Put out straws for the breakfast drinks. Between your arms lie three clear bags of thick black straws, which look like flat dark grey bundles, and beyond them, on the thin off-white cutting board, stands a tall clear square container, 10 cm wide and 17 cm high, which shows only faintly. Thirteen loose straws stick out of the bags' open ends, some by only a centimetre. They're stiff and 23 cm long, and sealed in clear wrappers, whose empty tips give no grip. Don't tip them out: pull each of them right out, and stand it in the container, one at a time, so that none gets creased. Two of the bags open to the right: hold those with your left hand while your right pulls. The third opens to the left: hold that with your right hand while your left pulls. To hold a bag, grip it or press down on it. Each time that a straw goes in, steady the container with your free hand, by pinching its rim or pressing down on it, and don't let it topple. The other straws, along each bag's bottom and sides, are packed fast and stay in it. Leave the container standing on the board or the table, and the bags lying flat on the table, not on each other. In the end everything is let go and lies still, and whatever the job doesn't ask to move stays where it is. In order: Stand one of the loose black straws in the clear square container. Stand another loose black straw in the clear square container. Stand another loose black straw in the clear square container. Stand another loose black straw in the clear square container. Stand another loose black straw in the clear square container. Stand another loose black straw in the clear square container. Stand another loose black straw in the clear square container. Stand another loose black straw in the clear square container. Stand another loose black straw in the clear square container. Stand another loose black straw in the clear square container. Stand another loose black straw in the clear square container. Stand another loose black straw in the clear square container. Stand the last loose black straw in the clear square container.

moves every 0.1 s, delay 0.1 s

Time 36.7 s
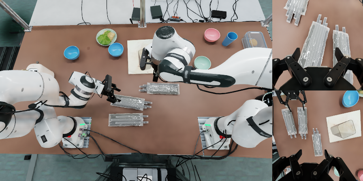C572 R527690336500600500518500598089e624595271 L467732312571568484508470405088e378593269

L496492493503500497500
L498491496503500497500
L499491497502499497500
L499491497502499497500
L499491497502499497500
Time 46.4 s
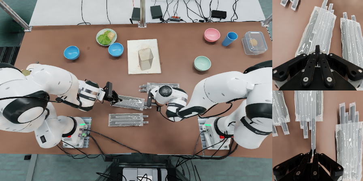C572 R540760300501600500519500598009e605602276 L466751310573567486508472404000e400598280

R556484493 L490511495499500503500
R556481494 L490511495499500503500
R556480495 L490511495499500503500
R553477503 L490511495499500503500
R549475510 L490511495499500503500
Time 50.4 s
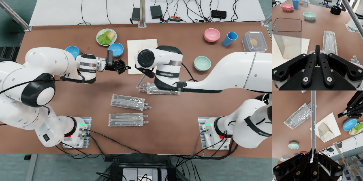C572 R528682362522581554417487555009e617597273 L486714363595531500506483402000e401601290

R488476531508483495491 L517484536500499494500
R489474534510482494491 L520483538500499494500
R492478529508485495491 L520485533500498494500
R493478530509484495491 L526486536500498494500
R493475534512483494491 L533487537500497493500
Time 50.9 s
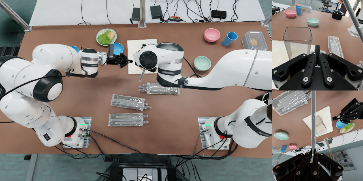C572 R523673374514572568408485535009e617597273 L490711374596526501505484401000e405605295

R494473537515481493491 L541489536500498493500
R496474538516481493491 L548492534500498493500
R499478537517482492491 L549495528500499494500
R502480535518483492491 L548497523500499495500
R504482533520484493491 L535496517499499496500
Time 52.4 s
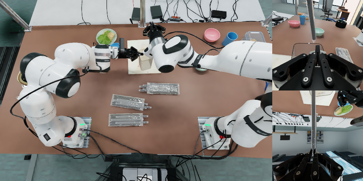C572 R520655405486520597401498486009e618597278 L510709387598517503506485401000e416614302

R508496509506498498491 L498500501
R509498506504499498491
R508499504
R507499501
R507498500
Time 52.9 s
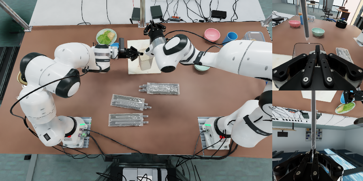C572 R520654407483515597402501483009e617598279 L509709387598517503506485401000e416614302

R507498500
R507498500
R507498500
R506498499
R504497497
R502497496
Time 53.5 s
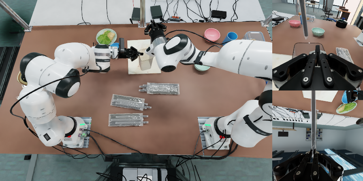C572 R522654408484514598401501483009e618598279 L509709387598518503506485401000e416614302

R502497496
R502497497
R502498499
hold
hold
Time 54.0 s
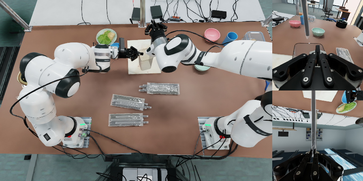C572 R522653407484514598401501483009e618597278 L509709387598518504506485401000e416614302

hold
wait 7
R495501500 L498508498499500501500
R491500499 L497515497498500502500
R486500497 L496521496498500503500
R482499497 L496525496498501503500
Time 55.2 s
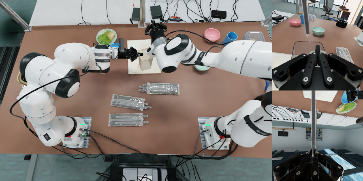C572 R522653406483514598401502483009e618597278 L509710387598519504507484401000e416614302

R478499498 L497528497498501503500
R476499499 L497530499498501503500
R476501501 L499525501499501503500
R477503501 L500518502
R480506502 L500517503
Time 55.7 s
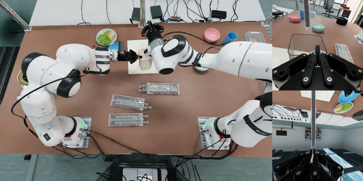C572 R516652404482513597402502481009e617598278 L507715385598521504508482402000e416615303

R483508502 L500517503
R487510503498502501492 L500517503
R490512503498502501492 L500517503
R492522504498503501492 L500517503
R492531503499503502492 L500517503
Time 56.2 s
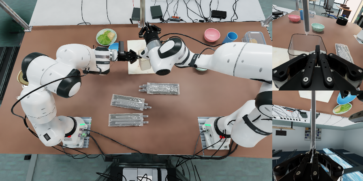C572 R513654404482513597402503481009e614599280 L507715385598521504508482402000e416615303

R492541503499502502492 L500517503
R492548502499502503492 L500517503
R493550501 L500517503
R494549501 L500517503
R495548500 L500517503
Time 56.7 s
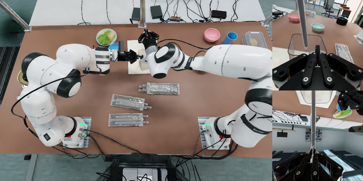C572 R512670404483516597402503483009e609602283 L507715385598521504508482402000e416615303

R495547499 L500517503
R495546499 L500517503
R495545499 L500517503
R495532499 L500517503
R495529499 L500517503
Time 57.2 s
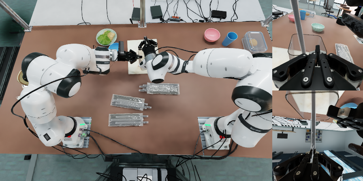C572 R512687405484516597401503483009e602607287 L507715385598521504508482402000e416615303

R495524499 L500517503
R495523500 L500517503
R495520500 L500517503
R495518500 L500517503
R494515500 L500517503
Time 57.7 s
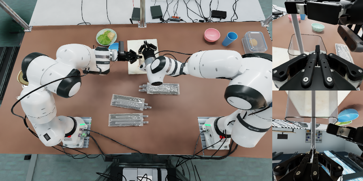C572 R513696404484516597401503483009e599610289 L507715385598521504508482402000e416615303

R494513500 L500517503
R494512500 L500517503
R494511500 L500517503
R494511500 L500517503
R493510501 L500517503
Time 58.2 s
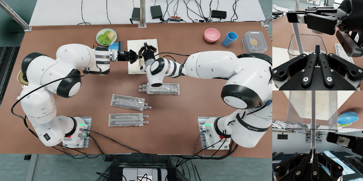C572 R513701404484516597401503483009e597612290 L507715385598521504508482402000e416615303

R493507501 L500517503
R493505501 L500517503
R493502501 L500517503
R493501501 L500517503
R493501501 L500517503
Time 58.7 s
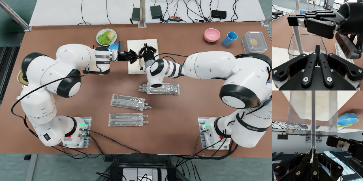C572 R513703404484516597401503483009e596612291 L507715385598521504508482402000e416615303

R493501501 L500517503
R493502501 L500517503
R495502502 L500517503
R497501503 L500517503
R500500503 L500517503
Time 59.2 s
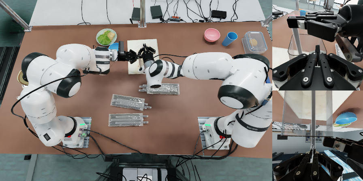C572 R511703404483515598401501483009e595613291 L507715385598521504508482402000e416615303

R501499502 L500517503
L500517503
L500517503
L500517503
L500517503
R501500498500500500518 L500517503
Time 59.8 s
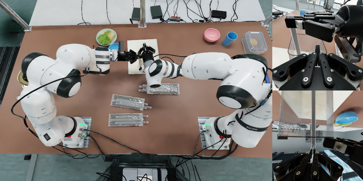C572 R511703405484514598401501483009e594614291 L507715385598521504508482402000e416615303

R501500498500500500518 L500517503
R502499497500500500518 L500517503
R502499496500500500508 L500517503
R505498485 L500517503
R508497475499500500500 L500517503
